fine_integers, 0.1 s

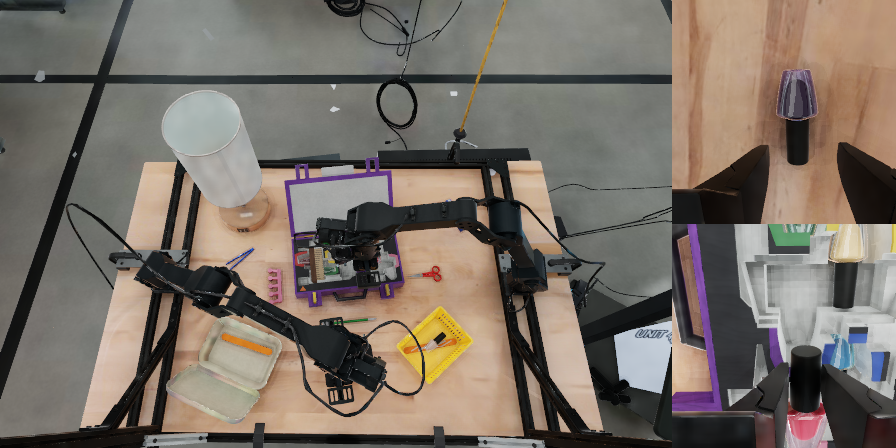R 41 -53 77, 1 0 -100, 99 12 1, 15. L -204 10 47, 1 -6 -100, -99 -14 0, 35. Camera -299 4 1055, 41 1 -91, 1 -100 -1
4076,-5328,7665,20875,23444,93,1510,-20395,1000,4663,23446,-20358,708,3457

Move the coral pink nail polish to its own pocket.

4237,-6878,7234,20811,23497,93,0,-20404,1018,4638,23442,-20377,689,3512
